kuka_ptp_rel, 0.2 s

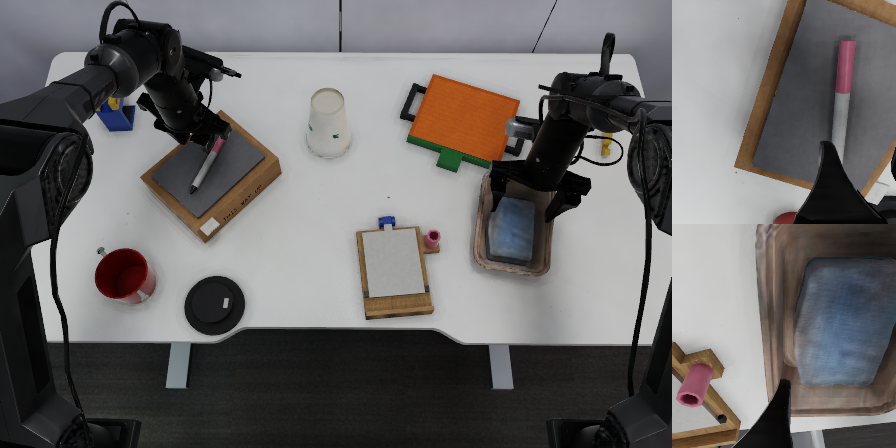R joints 1 135 -85 4 59 10, 363 -290 91, -27 6 -96, -21 -98 0, 80. L joints -8 131 -99 1 58 12, 455 234 141, 3 0 -100, -37 -93 -1, 34. Camera 10 -2 857, 39 2 -92, 1 -100 -1

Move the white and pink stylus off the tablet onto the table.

R: GRIP(80.3)
L: PTP_REL {A1 -0.19, A2 1.32, A3 -0.99, A4 0.27, A5 0.27, A6 -0.09}
L: GRIP(33.9)
